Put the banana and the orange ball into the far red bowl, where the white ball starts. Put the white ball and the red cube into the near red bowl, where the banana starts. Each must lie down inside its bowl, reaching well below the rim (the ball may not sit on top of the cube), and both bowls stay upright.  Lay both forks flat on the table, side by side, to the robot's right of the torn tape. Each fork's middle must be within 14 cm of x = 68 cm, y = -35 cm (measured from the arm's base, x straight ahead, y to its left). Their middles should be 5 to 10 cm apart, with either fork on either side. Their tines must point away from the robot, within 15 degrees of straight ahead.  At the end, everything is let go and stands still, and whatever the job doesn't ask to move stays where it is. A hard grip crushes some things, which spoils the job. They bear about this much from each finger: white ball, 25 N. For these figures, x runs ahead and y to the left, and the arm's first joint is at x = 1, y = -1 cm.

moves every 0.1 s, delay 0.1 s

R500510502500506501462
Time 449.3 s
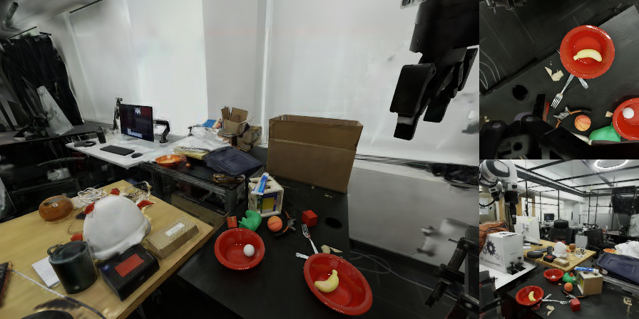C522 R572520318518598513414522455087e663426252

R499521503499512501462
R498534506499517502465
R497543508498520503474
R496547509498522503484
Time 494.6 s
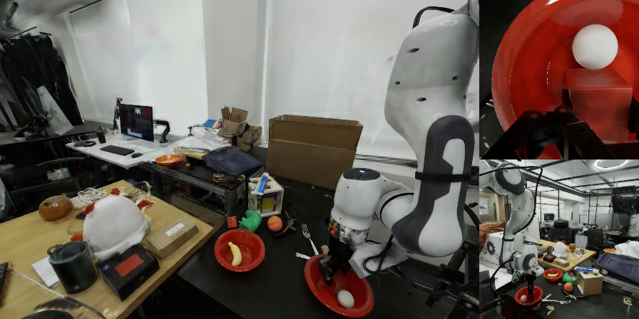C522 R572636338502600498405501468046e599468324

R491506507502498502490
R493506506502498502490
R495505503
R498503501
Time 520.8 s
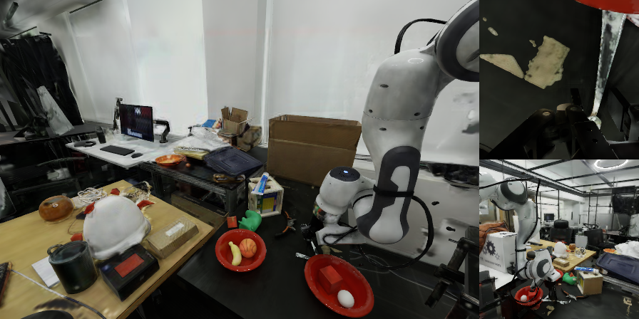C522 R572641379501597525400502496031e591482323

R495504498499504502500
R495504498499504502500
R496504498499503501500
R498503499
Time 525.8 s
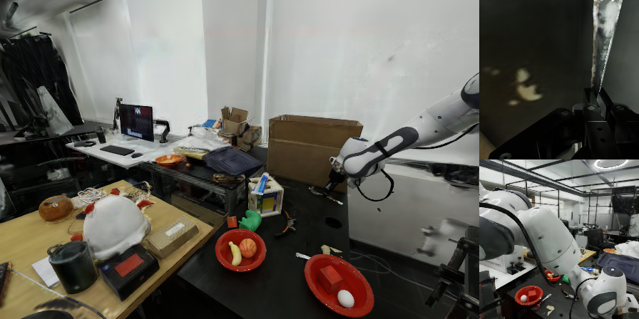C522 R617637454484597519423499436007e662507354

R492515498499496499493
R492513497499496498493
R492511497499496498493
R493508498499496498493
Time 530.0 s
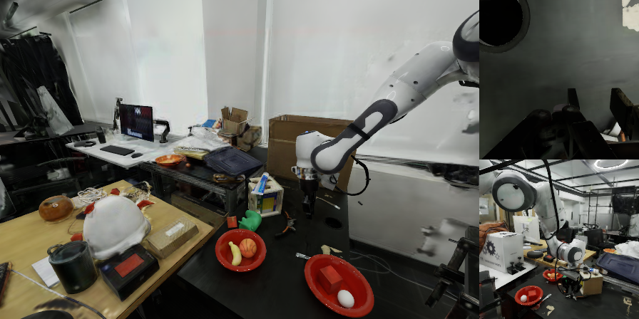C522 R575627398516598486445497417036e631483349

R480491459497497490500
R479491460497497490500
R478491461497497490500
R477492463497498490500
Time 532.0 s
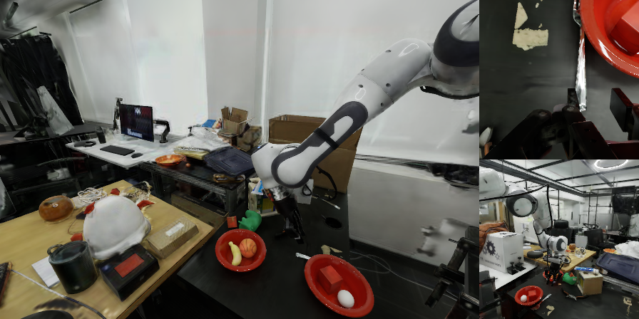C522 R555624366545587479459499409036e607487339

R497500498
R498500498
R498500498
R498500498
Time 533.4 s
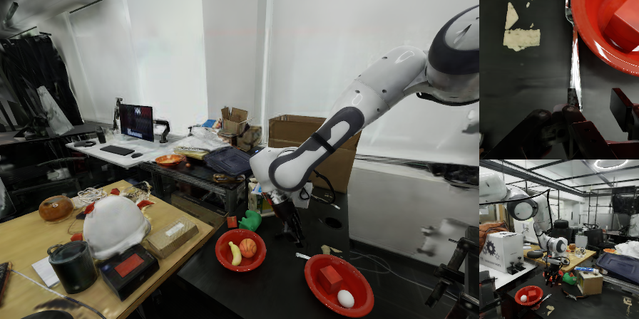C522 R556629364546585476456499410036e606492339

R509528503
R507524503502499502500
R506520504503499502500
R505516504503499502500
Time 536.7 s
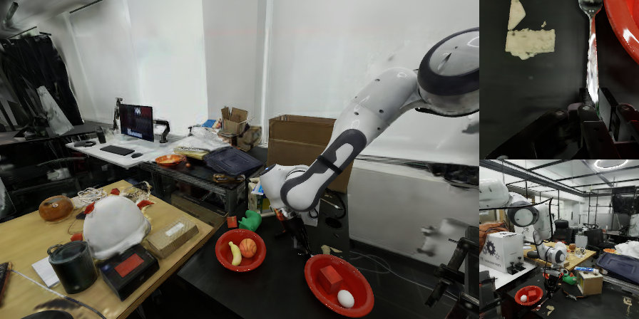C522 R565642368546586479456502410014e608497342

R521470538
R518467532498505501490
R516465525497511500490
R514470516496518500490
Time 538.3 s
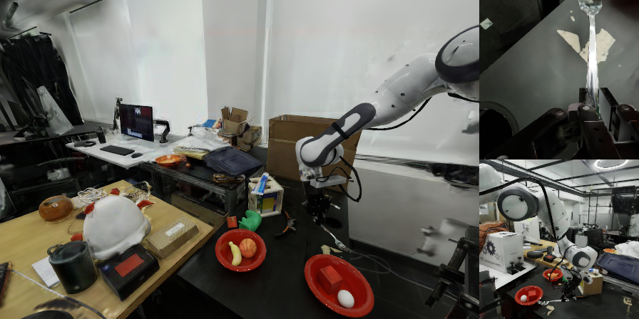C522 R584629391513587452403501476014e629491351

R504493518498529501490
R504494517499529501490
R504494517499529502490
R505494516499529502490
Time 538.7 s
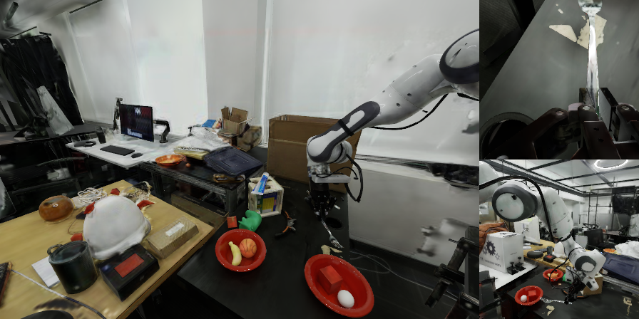C522 R587629397499587451400501505014e635491352

R506493514498529502490
R507492514498529501490
R506491514498529501490
R506490514498529501490
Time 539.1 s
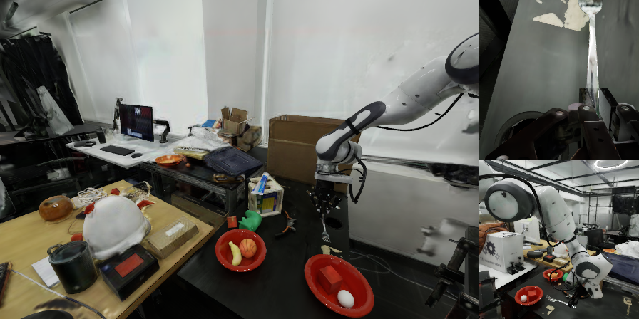C522 R590630402484587454406501534014e641490353

R506489513498529502490
R506489513498529502490
R507489513498529502490
R507489513498528501490
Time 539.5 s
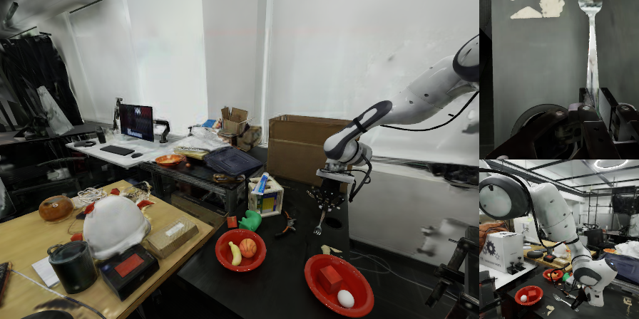C522 R593630406472587460418500557014e646489353

R506489513498528501490
R506489513498528502490
R506489513498528502490
R506488513498528502490
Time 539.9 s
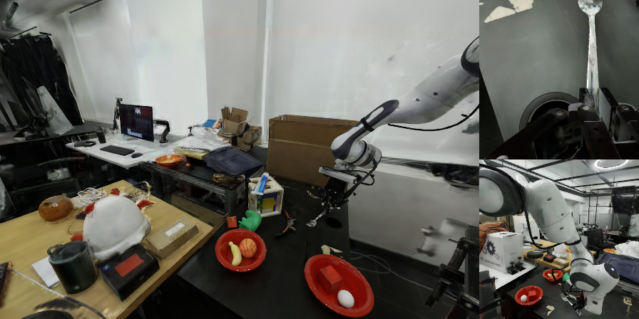C522 R598630412461588471441500580014e651487353

R505488513498528502490
R504488514499528503490
R503488514499528503490
R502488514498528504490
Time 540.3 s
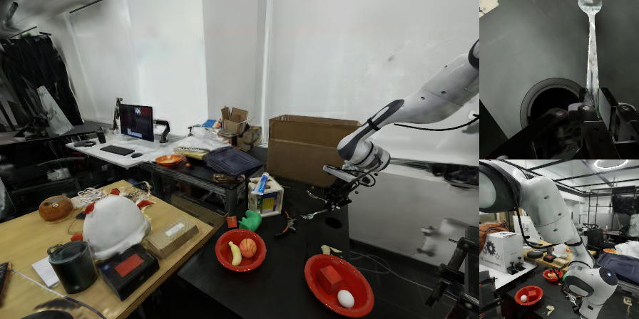C522 R602631417456588485466499594014e654485353

R501488514498528504490
R500489515498528504490
R500489516499528504490
R499491516499528505490
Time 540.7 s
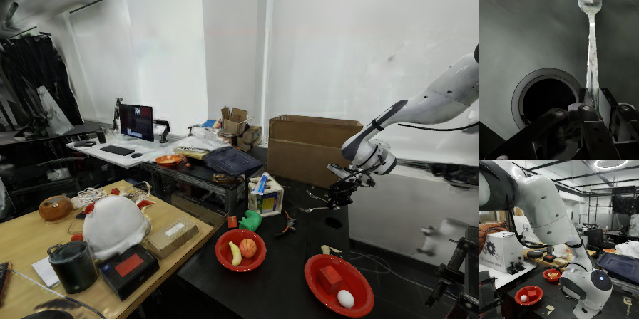C522 R606631421454588497491499600014e656484352

R499491516499528505490
R499494516499529505490
R499496517499529505490
R498500517499528506490
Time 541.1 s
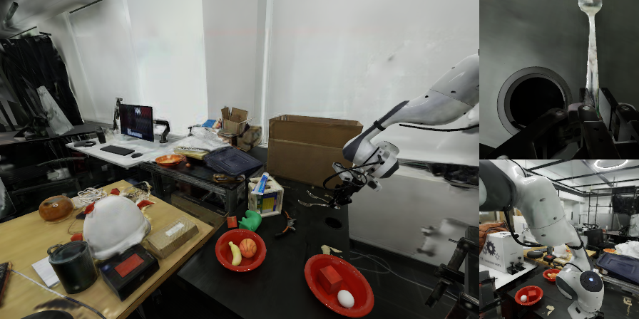C522 R611631425456589513524498597014e658484352

R497504518500528506490
R495508518500529506490
R494511517500529506490
R491513516500529507490
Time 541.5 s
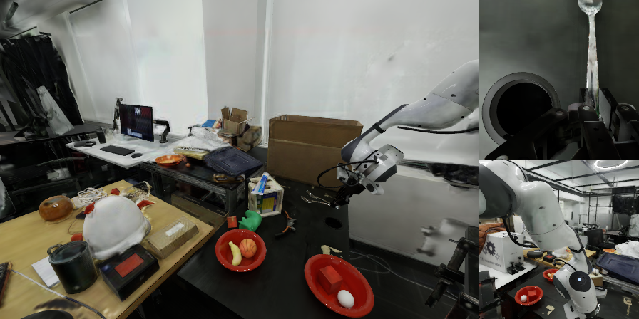C522 R614633427462589525550497587014e660488353

R490514516501529507490
R489509517501522507490
R490510517501516507490
R491509517501511507490
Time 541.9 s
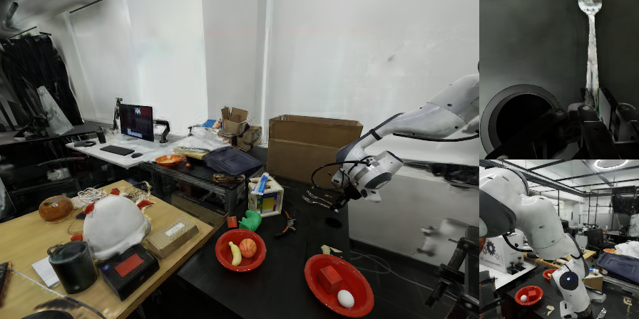C522 R613638427468589533567496574014e663495354

R491507518501509507490
R490507517501508507490
R490507517501507507490
R490507516501507506490
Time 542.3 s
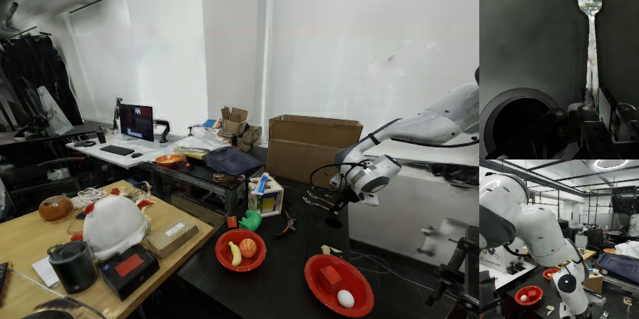C522 R614641427469589535571497571014e663500354

R490505516501506506490
R491503515501505506490
R491501514501504506490
R492500514501504506490
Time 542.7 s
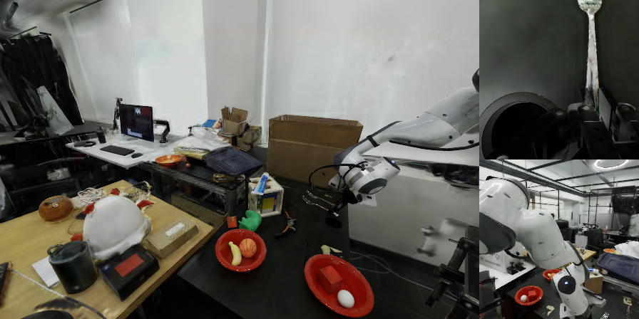C522 R613642428470589535572497569014e664502354

R492500513501504506490
R492500513501504506490
R493500512501503505490
R495499509501501503490
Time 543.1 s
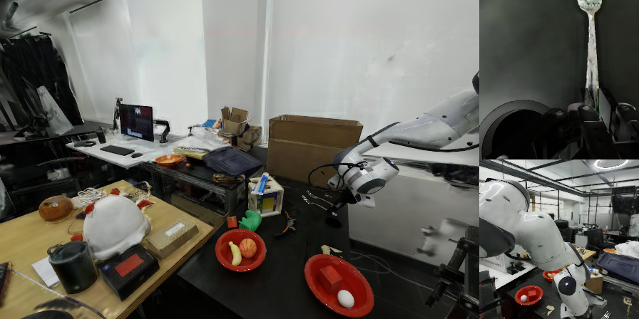C522 R612642429468588536574499567014e664504354

R496499506
R497499502
R497499500
R497499499
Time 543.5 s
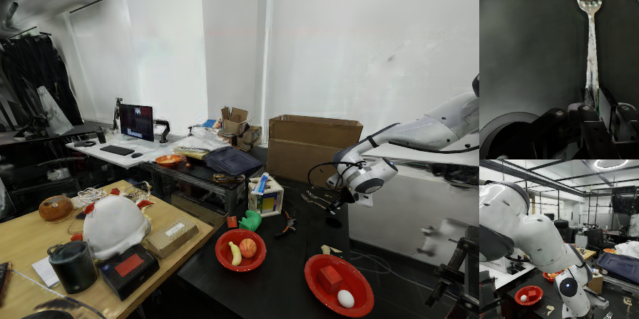C522 R612642432468587538576500565014e665505354

R498499498
R499500498500499500520
R500500499500499500520
R500500498500499500520
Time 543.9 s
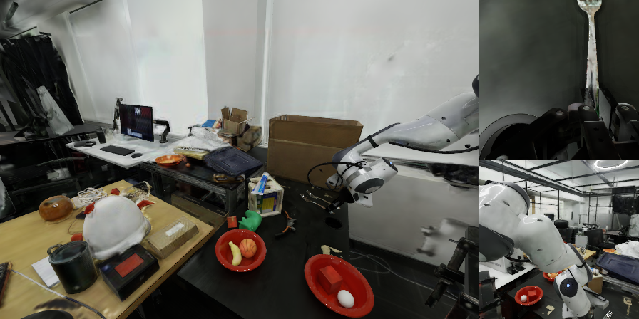C522 R611642432467586538575500566022e665505354

R500500498500499500513
R501500498
R501500498
R501500498
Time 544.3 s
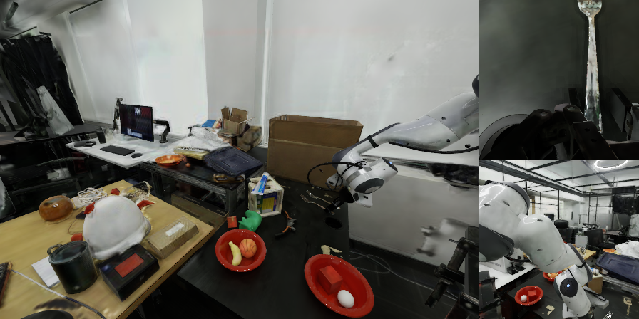C522 R611642432467586538575500566035e665505354

R501500498
hold
hold
hold
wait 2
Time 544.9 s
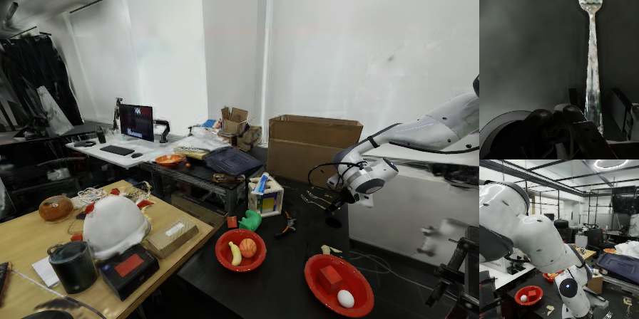C522 R611642431466586537575500567035e665505354

hold
R499490500
R500481500
R502470499
R504460497
R506454492
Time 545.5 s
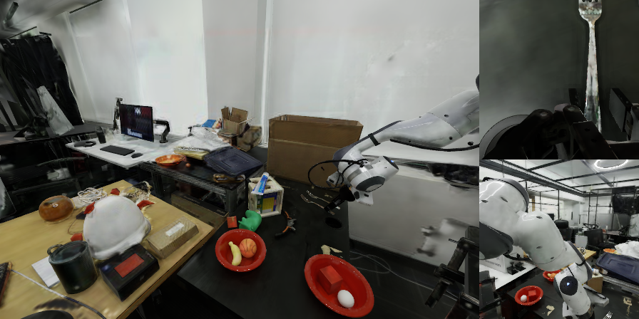C522 R610637432466586538574500567035e666501353

R508452488
R510455484498502499500
R511460482498502499500
R511467482498502499500
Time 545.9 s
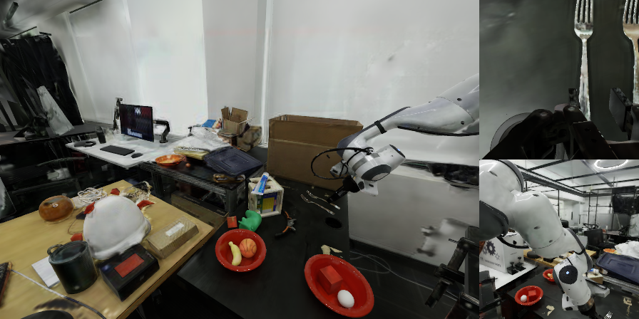C522 R611625431465585538573500568035e669491352

R511473483498503498500
R510480486498503498500
R508484488498503498500
R506488492498504498500
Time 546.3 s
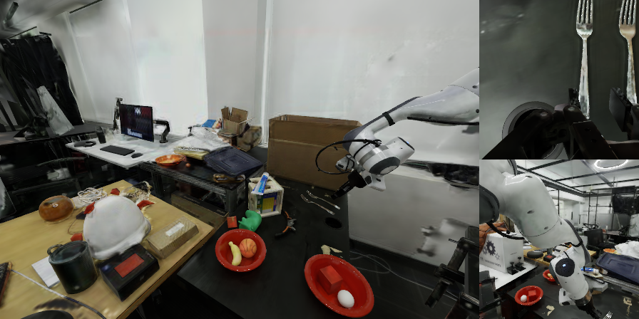C522 R613619427464586537572500569035e672485350

R505491495498504498500
R504493497499504499500
R504494499499504499500
R504495499499504499500
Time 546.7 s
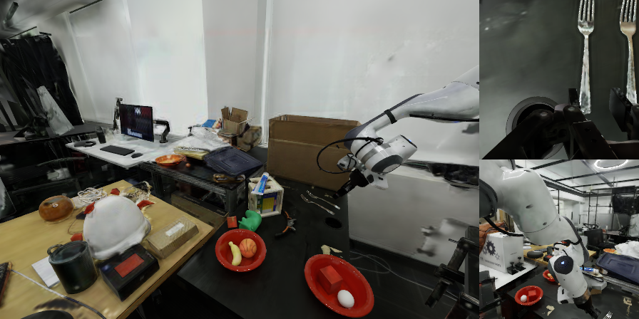C522 R613618426464586537572500569035e672483349

R504495500499504499500
R504495500499504499500
R503496500500503499500
R501498500
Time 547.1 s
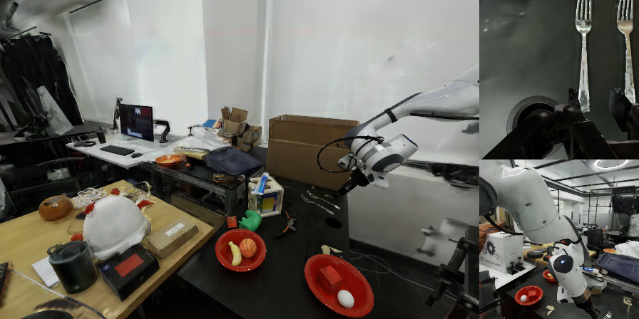C522 R614617426465586537574501567035e672482349

Re495498501
Re495498501
hold
R501502500
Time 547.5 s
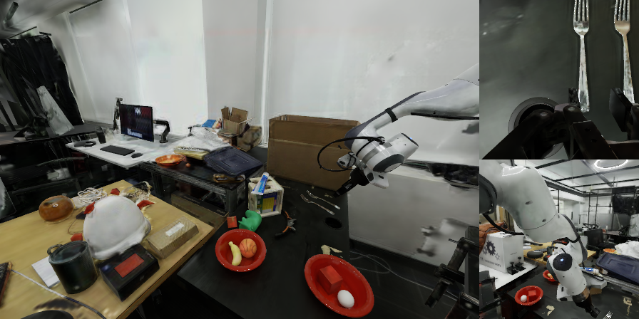C522 R614617426466586538575501566035e672481349

R502502501
R502501501
hold
hold
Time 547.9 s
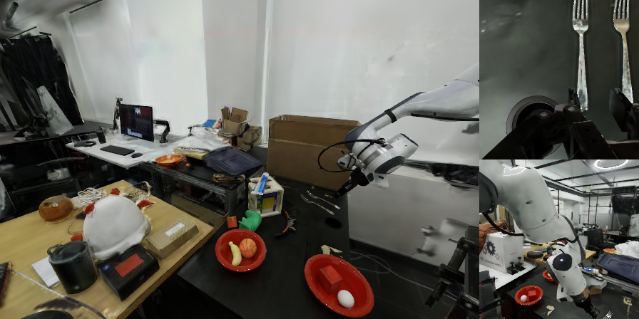C522 R615617426467586538575500566035e671481349

hold
hold
hold
hold
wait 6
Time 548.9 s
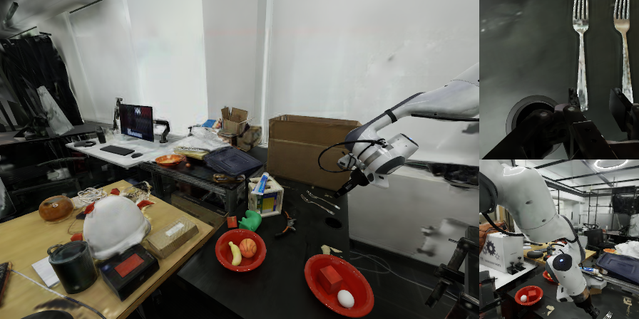C522 R615617426467586538575500566035e671481349

hold
hold
hold
hold
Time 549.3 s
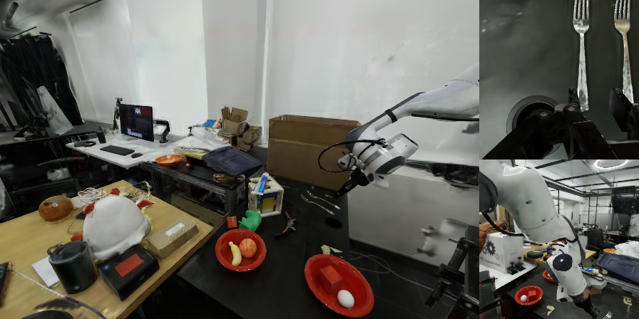C522 R614617426466586538575500566035e671481349

done
